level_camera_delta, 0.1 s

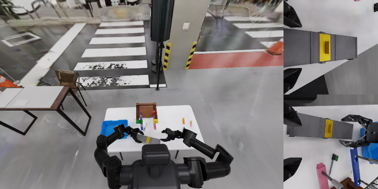R 176 1229 465, -61 75 24, 22 -13 97, 66. L -31 1329 474, 69 71 -17, -25 1 -97, 83. Camera 1376, -2 76 65, 100 3 0

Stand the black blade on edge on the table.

R529503512498498488499 L500500500500500500501
